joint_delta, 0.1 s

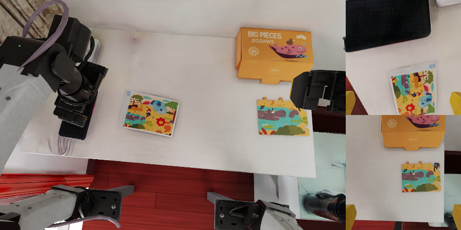R joints -12 76 97 -84 -6 -11, 271 -280 311, 47 1 -88, 2 -100 -1, 94. L joints -8 85 73 -73 -4 -82, 271 218 156, 10 7 -99, 96 -27 7, 94. Camera 97 -7 698, 26 2 -97, 8 -100 0

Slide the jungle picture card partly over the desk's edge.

L486529471526524349500
